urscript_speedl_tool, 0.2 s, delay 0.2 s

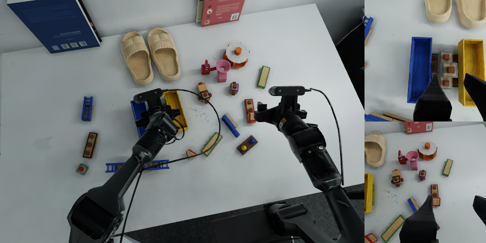R 275 714 271, -1 74 68, 100 -1 2, 67. L -85 810 275, -18 87 46, 95 3 31, 46. Camera 930, 0 96 29, 100 0 0

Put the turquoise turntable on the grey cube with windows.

speedl(in_tool([0.000, 0.000, 0.000, 0.00, 0.00, 0.00]), a=5) # right
rq_move(81) # right
speedl(in_tool([0.015, -0.130, 0.013, 0.14, 0.05, -0.30]), a=5) # left
rq_move(135) # left
